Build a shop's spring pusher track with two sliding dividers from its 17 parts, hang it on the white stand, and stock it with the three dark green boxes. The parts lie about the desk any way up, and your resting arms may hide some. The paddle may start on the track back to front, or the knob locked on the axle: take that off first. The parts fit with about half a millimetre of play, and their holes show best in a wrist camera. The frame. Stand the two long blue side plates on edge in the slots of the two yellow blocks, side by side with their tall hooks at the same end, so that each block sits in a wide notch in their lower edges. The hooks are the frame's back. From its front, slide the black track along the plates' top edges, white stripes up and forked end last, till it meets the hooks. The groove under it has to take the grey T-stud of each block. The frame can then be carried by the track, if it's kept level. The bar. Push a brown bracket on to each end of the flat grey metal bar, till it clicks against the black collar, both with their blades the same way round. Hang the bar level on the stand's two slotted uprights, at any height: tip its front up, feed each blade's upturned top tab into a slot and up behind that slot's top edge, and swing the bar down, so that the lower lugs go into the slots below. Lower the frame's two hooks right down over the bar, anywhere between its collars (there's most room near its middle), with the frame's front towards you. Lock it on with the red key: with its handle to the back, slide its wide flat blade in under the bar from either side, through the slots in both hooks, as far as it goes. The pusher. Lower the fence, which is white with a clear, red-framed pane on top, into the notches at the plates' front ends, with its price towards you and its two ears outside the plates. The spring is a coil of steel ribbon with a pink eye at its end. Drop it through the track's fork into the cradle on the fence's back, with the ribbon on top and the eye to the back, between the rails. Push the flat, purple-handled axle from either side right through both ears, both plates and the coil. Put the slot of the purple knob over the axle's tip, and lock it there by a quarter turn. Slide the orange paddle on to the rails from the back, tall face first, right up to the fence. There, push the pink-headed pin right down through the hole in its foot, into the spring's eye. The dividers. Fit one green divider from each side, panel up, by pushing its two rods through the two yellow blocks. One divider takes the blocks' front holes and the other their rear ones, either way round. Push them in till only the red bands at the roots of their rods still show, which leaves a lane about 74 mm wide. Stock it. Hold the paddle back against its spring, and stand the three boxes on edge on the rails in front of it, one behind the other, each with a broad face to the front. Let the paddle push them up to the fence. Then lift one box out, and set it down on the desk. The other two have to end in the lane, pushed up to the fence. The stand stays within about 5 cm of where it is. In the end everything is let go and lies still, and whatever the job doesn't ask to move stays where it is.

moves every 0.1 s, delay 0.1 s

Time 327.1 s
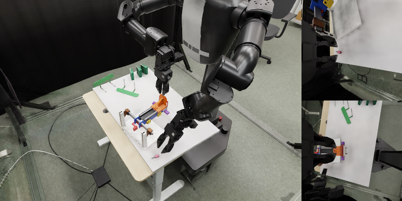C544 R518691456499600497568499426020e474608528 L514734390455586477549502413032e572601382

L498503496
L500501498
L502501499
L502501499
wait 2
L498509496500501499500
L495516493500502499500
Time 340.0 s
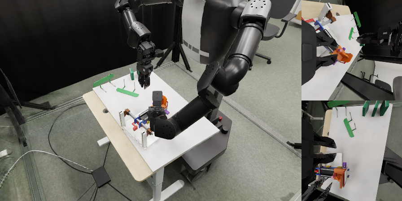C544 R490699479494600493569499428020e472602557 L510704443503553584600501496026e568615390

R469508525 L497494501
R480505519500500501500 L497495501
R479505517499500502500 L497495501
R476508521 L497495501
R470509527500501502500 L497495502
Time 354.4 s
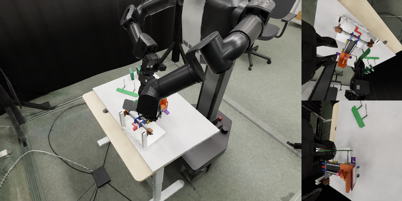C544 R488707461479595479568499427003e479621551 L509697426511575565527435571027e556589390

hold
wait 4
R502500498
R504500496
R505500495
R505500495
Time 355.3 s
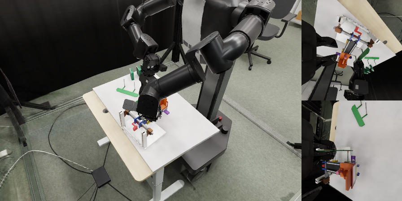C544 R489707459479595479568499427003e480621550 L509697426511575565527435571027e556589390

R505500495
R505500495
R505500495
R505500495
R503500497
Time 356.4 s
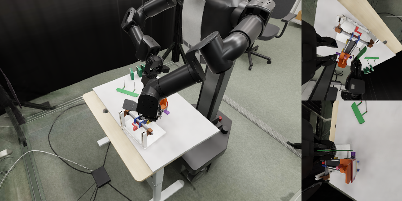C544 R493707456478595479568499427003e480623546 L509697426511575565527435571027e556589390

R506500494
R506500494
R506500494
R506500494
R506500495
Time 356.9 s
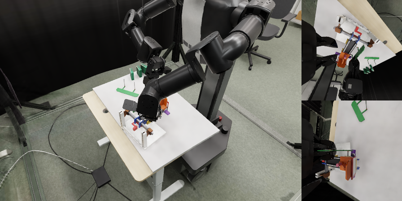C544 R495707453479595479568499427003e481624543 L509697426511575565527435571027e556589390

R506500495
R506500494
R506500494
R506500495
R504500497
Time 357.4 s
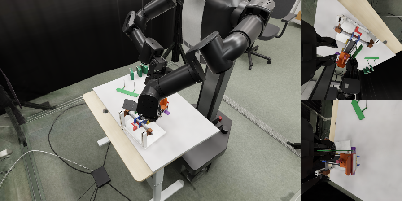C544 R498707451478595479568499426003e482625541 L509697426511575565527435571027e556589390

R502500498
hold
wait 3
R501500500500500499514
R501500500500500499514
R499500500500500500511
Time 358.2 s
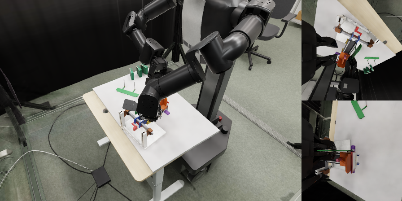C544 R499707450480596479568498427012e482626540 L509697426511575565527435571027e556589390

hold
hold
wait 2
R502487503
R505473506
R498469516499503499500
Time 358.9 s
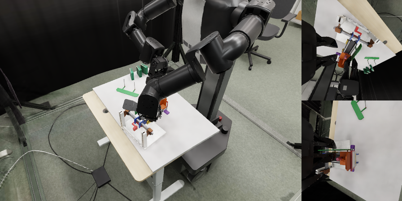C544 R500703452480596480568499427016e481624543 L509697426511575565527435571027e556589390

R489472526499506498500
R482483531500509497500
R481492530500510496500
R480498531500511496500
R487499519500507498500
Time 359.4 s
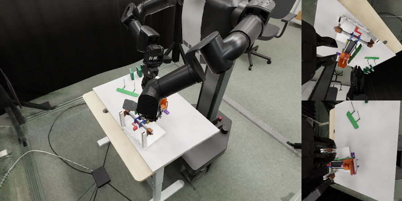C544 R493695464482597482558495419016e479619556 L509697426511575565527435571027e556589390

R488499519501510497500
R486499524500515494500
R482500528501518494500
R484500526501519494500
R486500524501519494500
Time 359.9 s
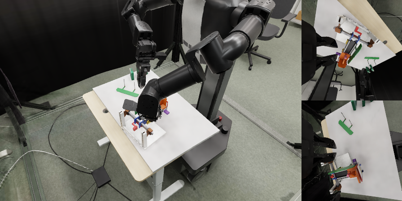C544 R485695476486598486535492407016e481615567 L509697426511575565527435571027e556589390

R485500525502518495500
R486502524502518495538
R486504524502519495538
R489515524502516496528
R491525524502514497511e510506511
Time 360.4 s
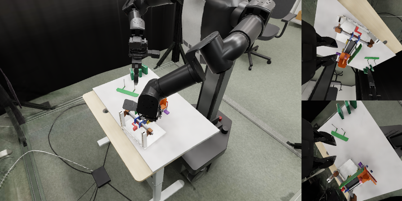C544 R477697488492599493500492400051e484612576 L509697426511575565527435571027e556589390

R495525521502511497500e509508508
R497527518502510497500
R497530518502510498500
R498534519502509498500
R501524513502505498500
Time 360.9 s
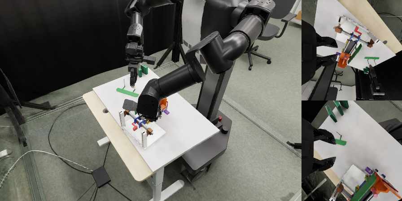C544 R474710496495600496482495402054e487615579 L509697426511575565527435571027e556589390

R500523514502506498500
R499528515502508498500
R500532519503509497500
R501523513502506498500
R500519511501505499500
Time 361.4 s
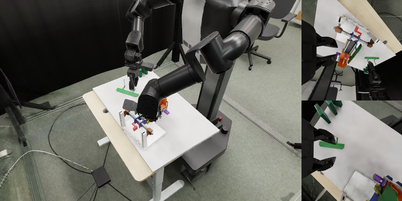C544 R473724504498600499470499405054e489618579 L509697426511575565527435571027e556589390

R500519510501505499500
R501518511502505498500
R501514508501504499500
R500511507501503499500
R501509506501503499500
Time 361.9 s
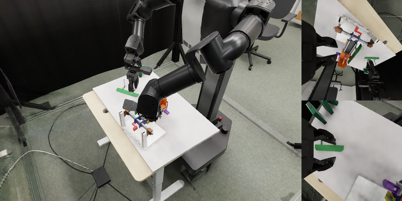C544 R473731507499600501463500407054e490621578 L509697426511575565527435571027e556589390

R501508505
R502508504500502499500
R501508505
R501507505501502499500
R501505504
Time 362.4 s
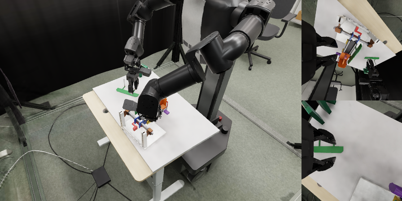C544 R472735509500600501460501409054e491622578 L509697426511575565527435571027e556589390

R502503502
R501501501
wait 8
R501509501
R501518502
R502519503
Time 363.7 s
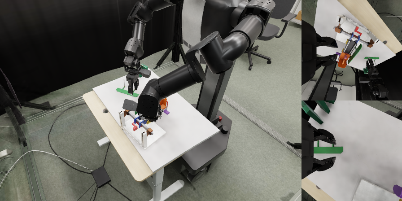C544 R472737509501600501459501409054e491623577 L509697426511575565527435571027e556589390

R501516502
R500509500500499501460
R501503500500499501460
R502501500500500500460
R503502503501500499465
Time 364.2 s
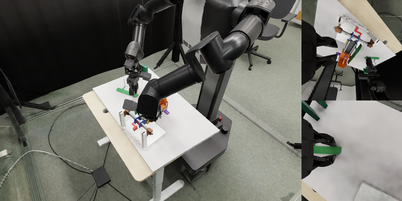C544 R472742509499600501459500409035e492625575 L509697426511575565527435571027e556589390

R502502503501500499465
R502502503500500499465
R502495503
R503489503
R501480501
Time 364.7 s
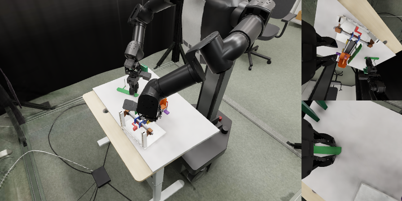C544 R473741510501600501459502409035e492624576 L509697426511575565527435571027e556589390

R499474499
R497482498
R497493497
R499498499
hold
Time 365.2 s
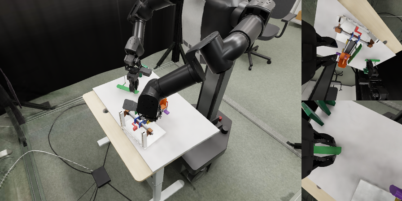C544 R473734510501600501459501409035e491621579 L509697426511575565527435571027e556589390

hold
R498499500
R498499500
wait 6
R507492489495496500490 L494496506500494500494
R514485477489493500490 L489491513499487499494
R513488482491494500490 L491491511500490499500
R514489484492494499490 L489490511500491499494
R517485477488493499490 L487490513500487498495
R513488482491495499490 L490490510500491500500
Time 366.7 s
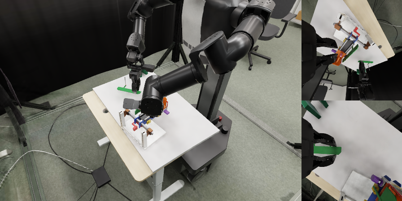C544 R478728500501599485469486406035e491618582 L505694432501576565511435576020e559588388

R513489484492494499490 L490491509500490500500
R516485477488492499490 L487489514501486499500
R512488484491495499490 L491491510501490499500
R512489484492495500490 L491491510501490499500
R517485477489493499490 L487489513501487499500e514505491
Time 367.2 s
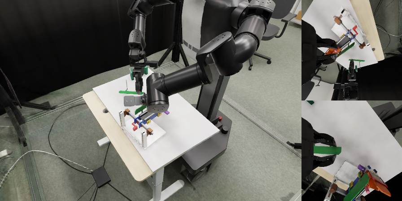C544 R484721491505595468479470407035e491615585 L500690437490576564494435576018e563587385

R514488483491494499490 L491491511501491500500e511505493
R511488484491495499490 L489494514502490500500
R516485477488493499490 L486495518502487498500
R513488483492495500490 L492496515502491499500
R512488484492495499490 L494507515501496500500
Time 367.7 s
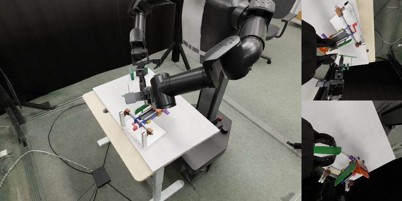C544 R492713479511587451489452413035e491614586 L493687445477575562476434571018e567590383

R516484477488493499490 L492516518
R510489483491495500490 L495513516500499499500
R510490484492495499490 L495512513e495514506
R512488481491494499490 L493514512e495515507
R511488481491495499490e503508497 L494515514
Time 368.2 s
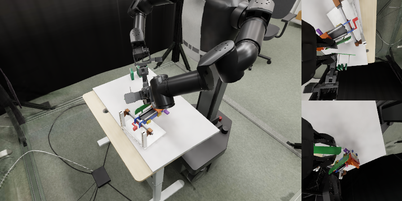C544 R499707470519577439497438422035e491615585 L491694452476575562473434570018e565594384

R506493489495498500490e504507499 L496508508
R505496492496498500490 L497502503
R508494490495497499490 L498499500
R507494490495498499490 L498499500
R505495492496498500490 L498499500
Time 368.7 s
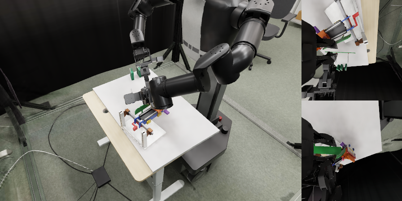C544 R502703465522570433500431428035e492617584 L490696453476575562473434570018e563597386

R505496493497498500490 L498499500
R504496493497498499490 L498499500
R504496493497498499490 L498499500
R503496494497499500490
R504496495497499500490
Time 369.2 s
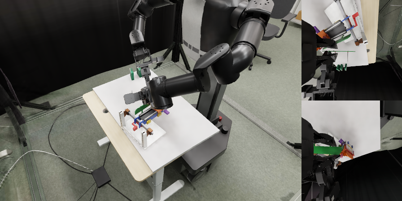C544 R503701462525567430502427431035e492618583 L490696453476575562473434570018e563597386

R503498497
R503500498
R501500499
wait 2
L497507506
L494514511
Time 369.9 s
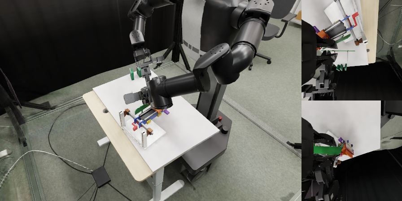C544 R504701461525566429502426432035e492618583 L489697454476575561474434570018e563597387

L497516513
L498514511
L498513509
L499512509
L499513508
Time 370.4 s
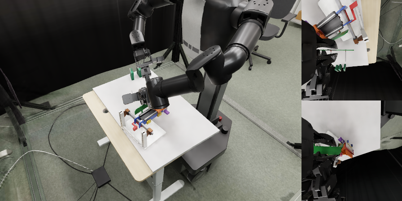C544 R504701461525566429502426433035e492618583 L486702459475575562474433570017e559601391

L500515507
L503511505500501500483
L503505501500501500483
L502502499500500499490
hold
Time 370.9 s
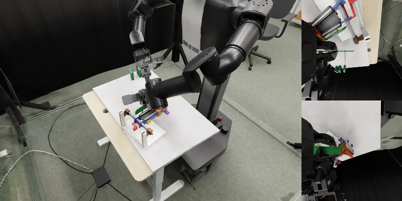C544 R504701461525566429502426433035e492618583 L486706461476575562475434571003e557604393

hold
hold
R501500500500500500514
R501500500500500500514
R501500500500500500512
R499501500500500500506
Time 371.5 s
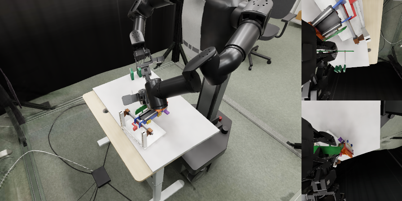C544 R504700461525566429502426433047e492618583 L486706462476575562474434570003e557604394

hold
hold
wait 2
R498497505
R497494508
R496493508 Le504504498
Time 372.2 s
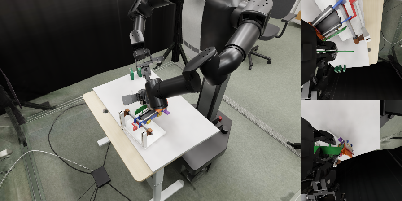C544 R504700462525565429502426433049e492617583 L486706462476575562474434570003e557604394

R497493506 Le504504498
R498494505
R497494505 L498499498
R497494505 L499500498
R497495505
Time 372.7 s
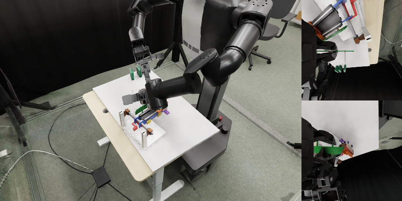C544 R503697465525566429502426433049e492614586 L486706462476575562474433570003e558605393

R499497503
R499498501
hold
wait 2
R491497513504503498500 L503486496497499500497
R484494525507506495500 L505472493495497499497
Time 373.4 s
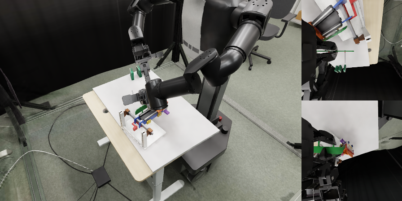C544 R502696468526566430500427431049e492611588 L487706461476577560473436572003e559604392

R478494530507508495500 L505461493496497499497
R486496519505505497500 L503473496
R488498516505505497500 L504474496498499500497
R488496517506507496500 L506469494496498499498
R483497522508508496500 L505462493495497500497e518485485
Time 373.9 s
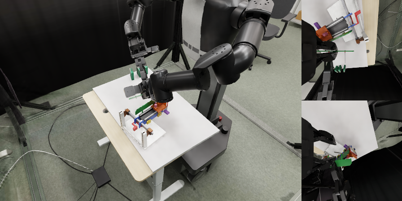C544 R494694479523572435485436424049e492603592 L490691457476581553468442575003e565595385

R491498514505505497500 L503474496497498500497e513493490
R491499510504505497500 L505475497498498500497
R492499511506507496500 L508471492495498499497
R489499513508509496500 L508463490494497499497
R494498508504505497500 L505475494496498500497
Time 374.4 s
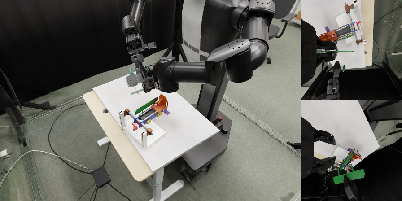C544 R490693486522577440473446421049e493598595 L493678453475586545463448577003e572589380

R494499507504505498500 L510482489495498500497e516497492
R492501509507508496500 L518483481492495498497e523497490
R492500510507509496500 L519478480492494499498
R495499506504505498500 L512485489495497500497
R496499507504505498500 L513493486494497499497
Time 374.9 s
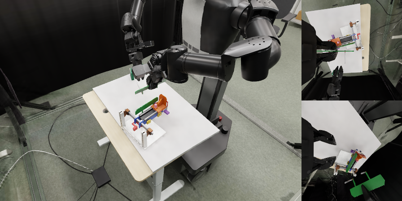C544 R487693490520581445460456420049e493595596 L499668445474591532457459580003e581585375

R493500509506508497500 L520498478491495498497
R492500511507509496500 L524498474490494498497e526504493
R495499506504505498500 L516499485494497499497e517507495
R494499506504506498500 L514505488496496499497
R493500509506509497500 L518512480492495499497
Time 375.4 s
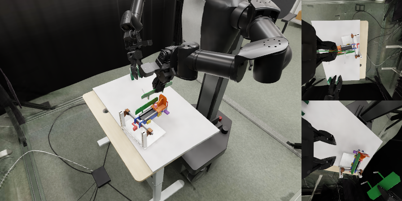C544 R484693494518585451448466422049e493593597 L508667434474595517449472581003e590585373

R492499511507509497500 L524516476490494498497
R496499506504505498500 L517510488495497498498
R495499505504506498500 L512517493496498498497
R493500509506509497500 L511527489494496499498
R492498510507509498500 L516534490494496498497e504521501
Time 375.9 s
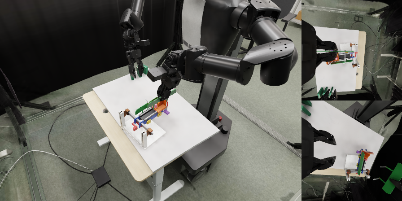C544 R481693499516589457435477427049e494591597 L514675424474597502442483580003e595587372

R495499506504505499500 L513522496496498498497e503516501
R494499510505508498500 L506509501
R489500519509514496500
R486499526509514497500
R487500530508513498500
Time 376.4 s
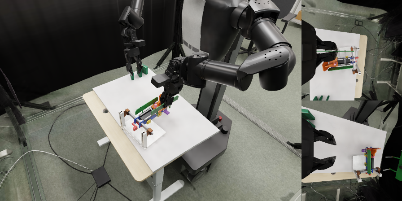C544 R477693507514593467420491440049e494588598 L518682422476597496439488579003e595592372

R490501524506510499500
R491501524505508499500 L503514498498499500497
R490501530506509498500 L506529494496497500497
R486503537507511499500 L511538494496497498497
R491502524505507499500 L509525497498498498497
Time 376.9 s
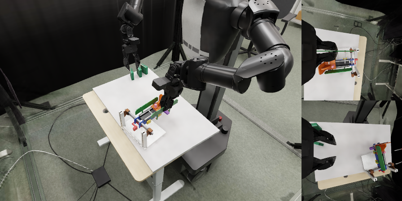C544 R471694522511596475411498455049e496583600 L519691420476597491437492577003e594595373

R497502511502502500500 L507524496497498499497
R501501502 L505526494496498500497
R501501502 L510529496497498498497
R502501501 L507523497497498499497e500516504
R501501501 L505517498e501514504
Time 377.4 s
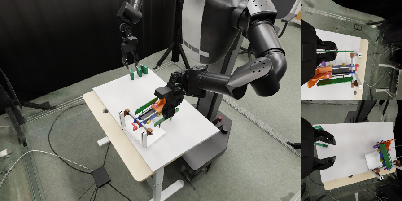C544 R470694524510597476410499457049e496581600 L521701417477596484435496576003e593601374

R501501501 L501513502499499499497
R501501501 L496508503
R501501502 L496507505
R501501502 L496506504499499500497
L496506504
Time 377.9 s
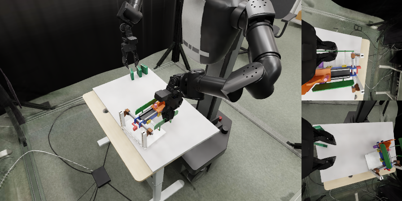C544 R470694524510597476410499457049e496581600 L520707418477596482433498574003e590606376

L497506504
L497506503499499499497
L498504502
L500502502
L500500499
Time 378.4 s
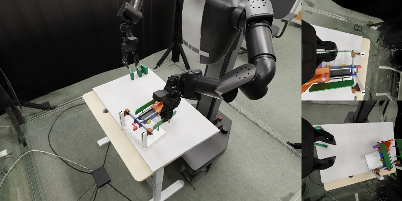C544 R470694525510597476410499457049e496581600 L519709420478596481433499574003e587608378

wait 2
L500500500
L499499501
L498499501
L497499501
L498500502
L498500502
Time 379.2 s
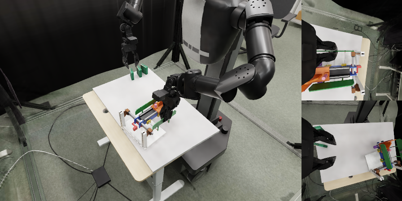C544 R470694525510597476410499457049e496581600 L519709421478596481433500574003e586608378

L498500502
L498500502
L498500502
L499500502
L499500502
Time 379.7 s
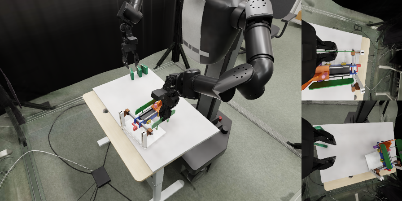C544 R470694525510597476410499457049e496581600 L518709422478596481433500574003e585608379

L498500502
L498500502
L498500502
L498500502
L498500502
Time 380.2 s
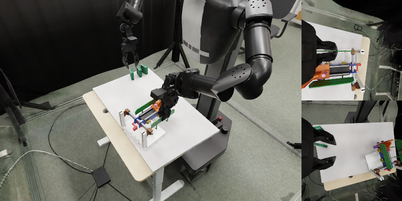C544 R470694525510597476410499457049e496581600 L517709423478596481433500574003e584609379

hold
hold
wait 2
L498500502500499501497
L497500504
L496500506
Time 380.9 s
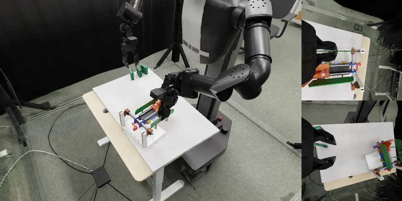C544 R470694525510597476410499457049e496581600 L516709423478596481432499573003e583609380

L495500506
L495500505
L495500505
L495500506
L495500506
